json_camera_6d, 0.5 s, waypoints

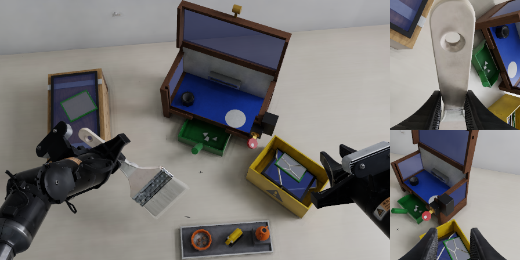R 234 43 734, -32 -52 79, 93 -32 17, 30. L -155 58 841, 31 -11 94, 70 -65 -31, 23. Camera 950, 0 -45 -89
{"right": {"position": [0.234, 0.043, 0.734], "rotation": [-0.167, -0.794, -0.585, 0.933, -0.319, 0.168], "gripper": 0.030}, "left": {"position": [-0.155, 0.058, 0.841], "rotation": [-0.645, -0.753, 0.130, 0.696, -0.650, -0.305], "gripper": 0.023}}

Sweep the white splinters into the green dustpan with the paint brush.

{"right": {"position": [0.234, 0.044, 0.734], "rotation": [-0.169, -0.794, -0.585, 0.931, -0.324, 0.171], "gripper": 0.031}, "left": {"position": [-0.182, 0.125, 0.878], "rotation": [-0.799, -0.460, 0.387, 0.496, -0.868, -0.008], "gripper": 0.000}}
